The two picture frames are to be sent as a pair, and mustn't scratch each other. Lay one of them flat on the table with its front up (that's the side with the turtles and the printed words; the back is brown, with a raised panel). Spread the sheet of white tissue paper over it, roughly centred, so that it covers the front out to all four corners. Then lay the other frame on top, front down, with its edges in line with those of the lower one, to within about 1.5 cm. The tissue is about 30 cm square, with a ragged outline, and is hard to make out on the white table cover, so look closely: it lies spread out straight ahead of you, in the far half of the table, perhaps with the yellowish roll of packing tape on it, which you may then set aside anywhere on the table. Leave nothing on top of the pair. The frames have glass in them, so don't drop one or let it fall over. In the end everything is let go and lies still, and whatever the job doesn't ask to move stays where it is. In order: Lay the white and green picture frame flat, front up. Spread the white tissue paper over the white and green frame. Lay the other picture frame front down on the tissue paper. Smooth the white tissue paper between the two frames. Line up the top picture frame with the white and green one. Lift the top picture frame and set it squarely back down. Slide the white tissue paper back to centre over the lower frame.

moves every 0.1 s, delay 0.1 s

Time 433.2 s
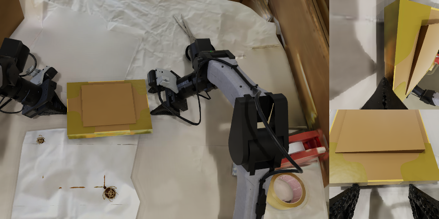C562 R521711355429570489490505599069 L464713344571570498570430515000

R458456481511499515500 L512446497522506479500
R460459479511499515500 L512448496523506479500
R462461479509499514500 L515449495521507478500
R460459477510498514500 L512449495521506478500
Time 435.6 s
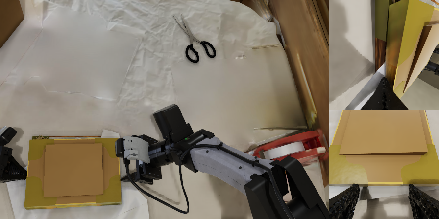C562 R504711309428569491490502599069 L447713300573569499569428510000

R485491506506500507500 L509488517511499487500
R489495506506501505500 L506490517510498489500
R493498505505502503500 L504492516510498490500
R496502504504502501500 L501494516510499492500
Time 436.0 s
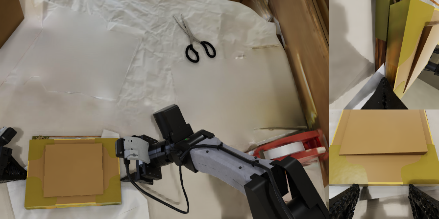C562 R504711309428569491490502599069 L447713300573569499568428510000

R501503504503502500500 L497494515510499493500
R505502503503502500500 L494494513509499493500
R507501503503502500500 L492494513508498494500
R511495506504503500500 L488489514507496494500
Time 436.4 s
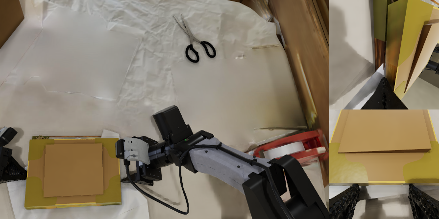C562 R505712308429569490490503599069 L447713301573568499568427507000

R514489507505503501500 L482485516507494495500
R513488508505503501500 L484485516507494495500
R510488505505502501500 L488486518508496495500
R504488503505501502500 L493486519510497495500
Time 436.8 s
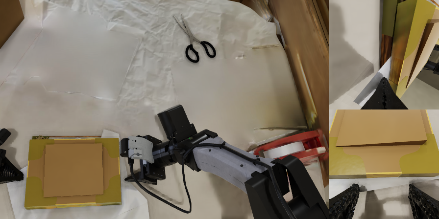C562 R508713309429570491492504600069 L444712299574567500567426510000

R502488504506501502500 L493487521510497496500
R501487505506501503500 L493487521510497496500
R501487505506501503500 L493487521510497495500
R501489505506501502500 L495488518509497495500
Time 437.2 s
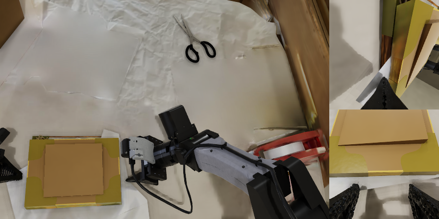C562 R508712309429570492492503600069 L443712301574567501567426509000

R501493504504501501500 L499491512506498496500
R500498502 L502494507504499497500
R501501502 L501496506504500498500
R501501502 L500497506503500499500
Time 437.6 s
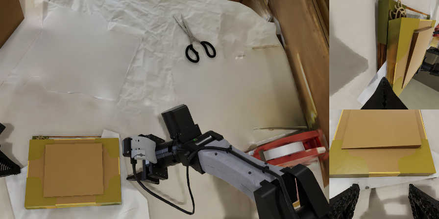C562 R508709309428569494492500600069 L443710303576564505564424507000

R500501503 L499499505
R500501502 L499500504
R500500502 L499501502
hold
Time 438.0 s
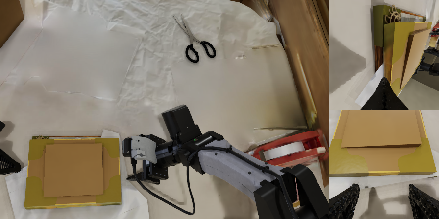C562 R509710309428570494492500600069 L443709304577564506563423505000

R499500502
hold
hold
R499499501
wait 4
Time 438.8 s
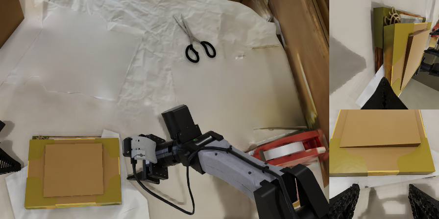C562 R509710310429570495492500600069 L443709305577564507563423505000

hold
R496502500500498502500 L503503499500498501500
R493504499501495503500 L507505498501495501500
R490507498500496503500 L510508493500496500500
R489511495499497502500 L512508488
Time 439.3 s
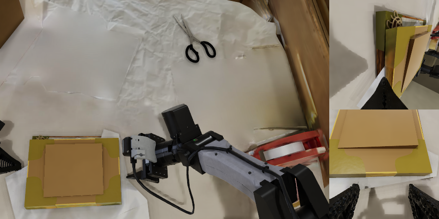C562 R508709311428569496492497600069 L443710305576564509564423506000

R489511494497497501500 L514504491
R490509491496497500500 L514502492
R490507492496498501500 L513499495500501499500
R490504494496498501500 L512497495
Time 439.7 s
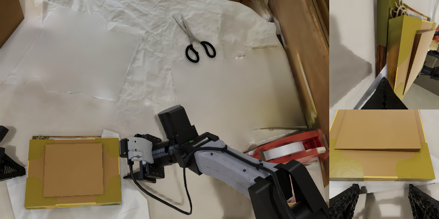C562 R506711310427568496490496599069 L446712303576564510564423507000

R489502495496498502500 L511496494500502498500
R490501494496498503500 L511495494500502497500
R489499495497497504500 L511494493500502496500
R488497495497497505500 L512493493500502495500
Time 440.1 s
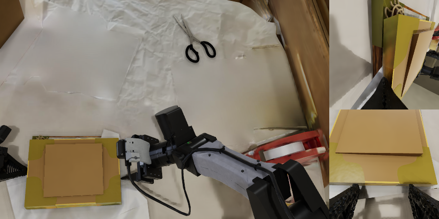C562 R504711310427568495489495599069 L447712303576564510563423507000

R486492494497495507500 L514489493500502493500
R482485493497494509500 L517483492500502490500
R482478493498493510500 L518475493500502490500
R482470492498492511500 L520467494500502489500
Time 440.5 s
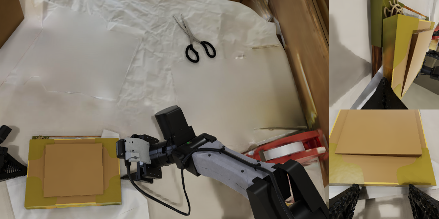C562 R504710310426568495489494599069 L447711303576564510563423507000

R487466494498492511500 L524464497500502489500
R491462496499492511500 L528463500500502489500
R498463499500492511500 L534467503500503489500
R508472501500493508500 L534472506500502491500
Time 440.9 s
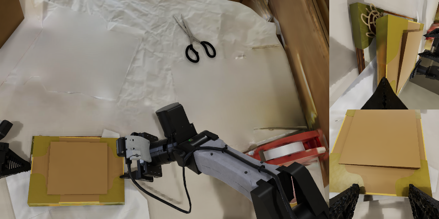C562 R503705310424564494486494599069 L451705304579560511560420504000

R517487502498495505500 L531483510501501494500
R519495503497496503500 L529489513503501496500
R514499502497496503500 L525495513505501497500
R510502502497496503500 L522501512505501498500
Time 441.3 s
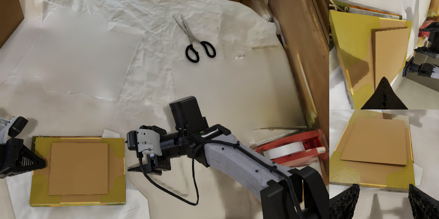C562 R508702314421562495486491599069 L459702306582557508557418503000

R505506499496496503500 L516507508503501498500
R502510498495497503500 L511513503
R499511495495497502500 L506518499
R499512494494498501500 L505519494498501500500
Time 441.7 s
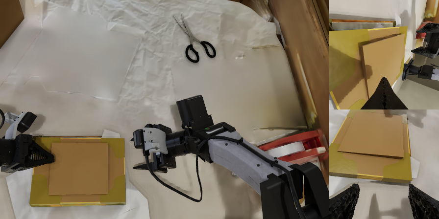C562 R511704315421561495486490598069 L463702309583555510556417499000

R501514492494498500500 L503519492496501502500
R503517491493499498500 L501518492495500503500
R506518492493500496500 L498518492495499505500
R509518494494501495500 L496519492495498507500
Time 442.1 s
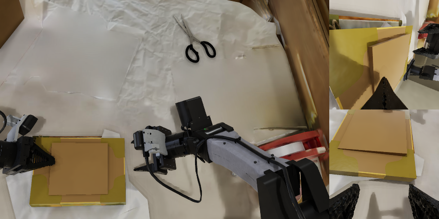C562 R512706315422562493486492599069 L463705308582556509556417501000

R511519495494501493500 L493520491495498508500
R513520494494502492500 L492521490494498508500
R516519492493501493500 L489519488494498507500
R518516490493500493500 L486518485493499508500
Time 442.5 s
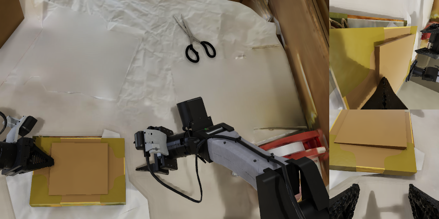C562 R513708316424565495487492599069 L462707308581558510558419502000

R517514489492499494500 L485518485493499508500
R517509490493499495500 L481513488494498508500
R517503493494500497500 L478508490494498508500
R513501494494500497500 L482507490495498507500
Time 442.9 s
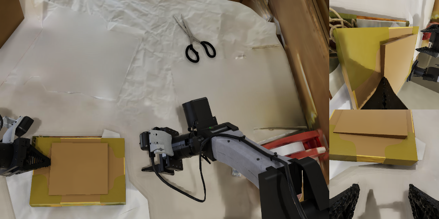C562 R518710316426567496489494599069 L459708308580560510560420503000

R508500493495499498500 L490504492497500505500
R503499493495498499500 L497503493498501504500
R501499494496498499500 L497503493498501504500
R501498495496499499500 L497503493498501504500
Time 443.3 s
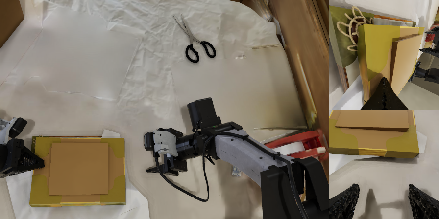C562 R520710315427568495489496599069 L456708307578561511561421506000

R501498496497499499500 L497503493498501504500
R501499497497499500500 L497502494498500503500
R500499498 L498502495498500503500
L499502496
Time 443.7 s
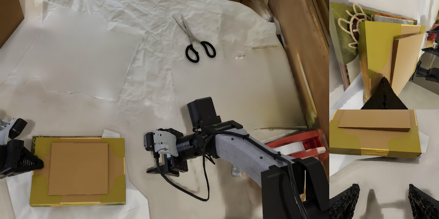C562 R521710315427568493489497599069 L456708307577563510562422506000

L499502497
R500501498 L500502498
L500502499
L500502499
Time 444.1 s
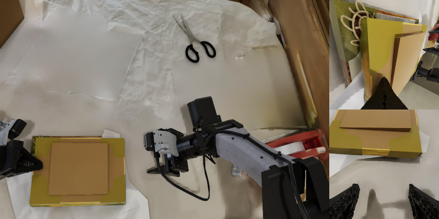C562 R521710314427568493488498599069 L456708306577564509563423506000

L500502499
L500502499
L500502499
L499502499
L499502499
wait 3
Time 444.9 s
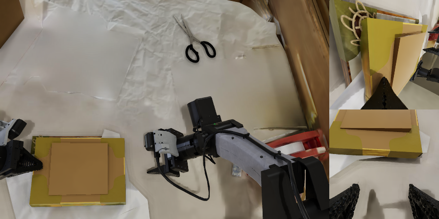C562 R521710314427568492488499599069 L455708306577564509563423506000

hold
R500500499497502500500 L495501493499502500500
R500499498494504501500 L491501488499504500500
R500498497489507502500 L484502485499505500500
R500498497484510503500 L478502486499504500500
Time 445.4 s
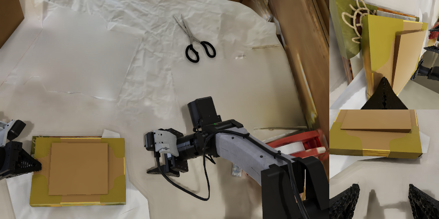C562 R521709314426567492489500599069 L454708305577563508563423504000

R501497496479513503500 L483506492500502500500
R501496495475515504500 L490511498500500500500
R501494495474516504500 L501509501
R500494495474516504500 L506506502500500497500
